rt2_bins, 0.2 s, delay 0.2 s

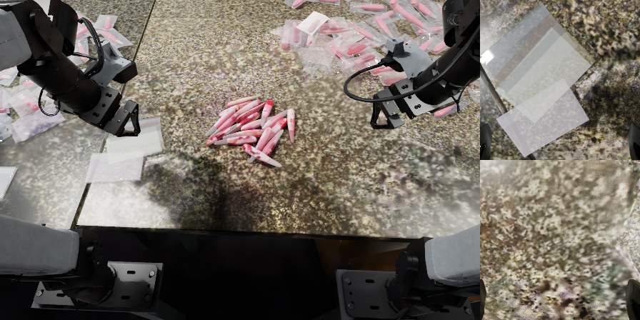R 304 -276 134, 25 12 -96, 44 -90 0, 98. L 277 266 131, 24 -13 -96, -43 -90 1, 97. Camera -88 1 570, 54 4 -84, 4 -100 -2

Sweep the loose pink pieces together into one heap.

0 128 128 128 128 128 128 0 128 128 128 128 128 128 1
